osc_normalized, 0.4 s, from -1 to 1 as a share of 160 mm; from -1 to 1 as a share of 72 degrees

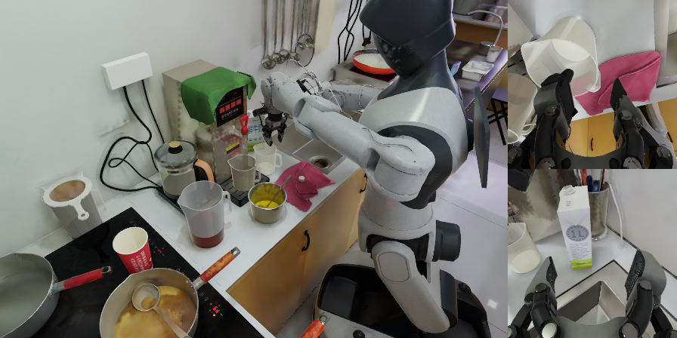R 503 -348 175, 82 56 -14, 56 -83 0, 89. L 458 -135 142, 0 -1 -100, -67 -74 0, 41. Camera 82 933 925, 31 -70 -64, -92 -40 0

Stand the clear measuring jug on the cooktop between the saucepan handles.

[0.000, 0.000, 0.000, 0.000, 0.000, 0.000, -0.49, -0.003, 0.000, -0.089, 0.000, 0.000, 0.000, 0.30]
